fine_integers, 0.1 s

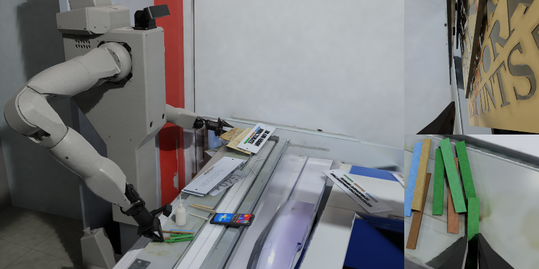R 333 -398 14, 48 24 -84, 35 -93 -6, 10. L 244 769 33, 87 42 -26, -24 -11 -97, 34. Camera 936 -1583 896, -33 88 -34, 94 35 0
33315,-39775,1426,-28310,-4932,-8086,989,24357,76927,3329,-16120,10139,-7692,3442

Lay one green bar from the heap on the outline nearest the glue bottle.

33434,-40170,2720,-28446,-4958,-8103,0,24351,76919,3319,-16129,10120,-7709,3345
